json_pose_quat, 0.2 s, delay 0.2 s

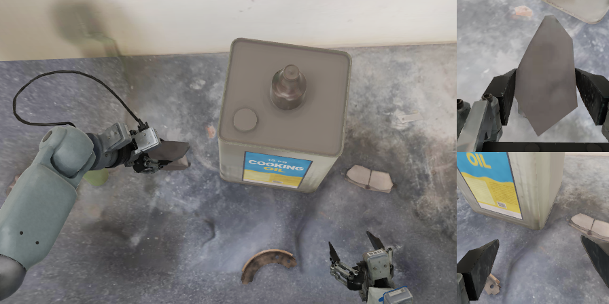R 288 -177 205, 73 33 -60, 39 -92 -3, 81. L 452 239 89, 29 -50 -81, -86 -50 0, 53. Camera 102 45 1437, 26 3 -96, 13 -99 0
{"right": {"position": [0.288, -0.177, 0.205], "rotation": [0.101, -0.877, -0.171, -0.437], "gripper": 0.081}, "left": {"position": [0.452, 0.239, 0.089], "rotation": [0.151, 0.825, -0.475, 0.265], "gripper": 0.053}}

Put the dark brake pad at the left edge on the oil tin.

{"right": {"position": [0.283, -0.158, 0.181], "rotation": [0.148, -0.854, -0.282, -0.412], "gripper": 0.062}, "left": {"position": [0.467, 0.230, 0.159], "rotation": [0.137, 0.842, -0.440, 0.280], "gripper": 0.012}}
